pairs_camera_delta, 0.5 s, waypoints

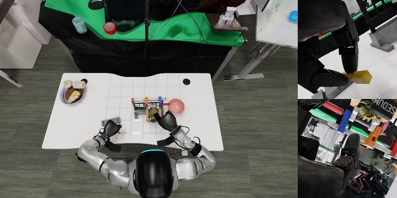R 75 105 899, -10 -20 98, -81 -56 -20, 58, tips -10 52 129, -3 121 127, -44 50 62. L -213 198 1036, -2 15 99, -82 56 -10, 7, tips -13 -81 123, -11 -97 122, -52 -47 58. Camera 1077, -2 -42 -91

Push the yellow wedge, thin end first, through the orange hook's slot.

R: position x=-71 y=+14 z=-31 rotation rx=+3.8 ry=-18.2 rz=-15.8 grip=-11 thumb thumb_x=+1 thumb_y=+6 thumb_z=+0 index index_x=+0 index_y=-2 index_z=+0 | L: position x=+50 y=-41 z=-97 rotation rx=+8.1 ry=+15.4 rz=-13.4 grip=-7 index index_x=+0 index_y=+0 index_z=+0
